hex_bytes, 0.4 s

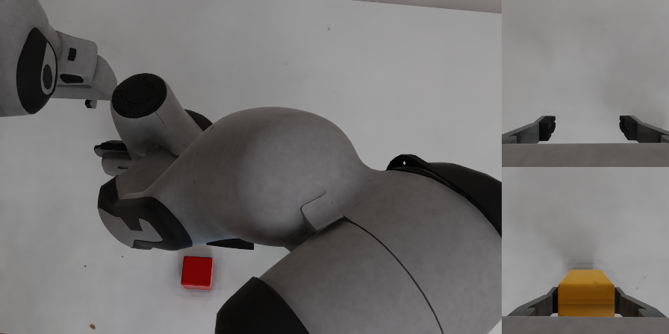R -136 839 323, 0 100 0, 100 0 -4, 47. L -321 790 446, 0 100 -1, 100 0 -5, 77. Camera 898, 0 93 38, 100 0 0

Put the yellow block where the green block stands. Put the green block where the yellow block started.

805806906800800800F4580080080080080080001A
